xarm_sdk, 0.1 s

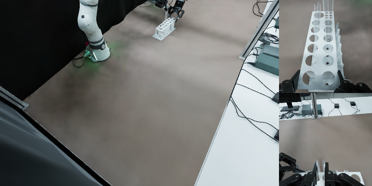R 313 13 215, 82 -11 -57, -14 -99 -1, 16. L 340 88 87, -8 -67 -74, -99 12 0, 72. Camera 859 -1134 859, -36 44 -83, 83 55 -7
right.set_servo_cartesian([313.0, 13.0, 214.9, -178.6, -55.4, -9.1])
right.set_gripper_position(150)
left.set_servo_cartesian([340.0, 88.3, 86.9, -179.9, -42.2, -97.1])
left.set_gripper_position(692)

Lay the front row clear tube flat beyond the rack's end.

right.set_servo_cartesian([310.5, 5.8, 263.8, -180.1, -54.9, -8.0])
right.set_gripper_position(3)
left.set_servo_cartesian([337.6, 90.0, 84.9, -180.2, -42.0, -97.2])
left.set_gripper_position(300)
